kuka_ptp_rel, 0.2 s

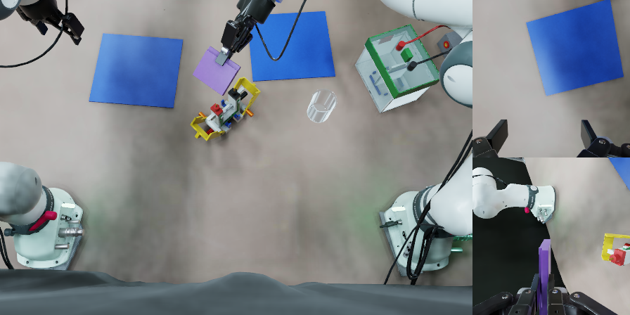R joints 28 24 14 -96 54 97 -30, 320 30 324, -70 53 -48, 38 -31 -87, 12. L joints -6 -26 -8 -144 -3 118 8, 399 434 293, 0 0 -100, -32 -95 0, 88. Camera -172 1 1146, 29 0 -96, 1 -100 1

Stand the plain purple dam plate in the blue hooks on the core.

R: PTP_REL {A1 6.56, A2 1.60, A3 -2.47, A4 7.18, A5 -11.59, A6 -2.11, A7 -10.04}
R: GRIP(0.2)
L: GRIP(88.2)
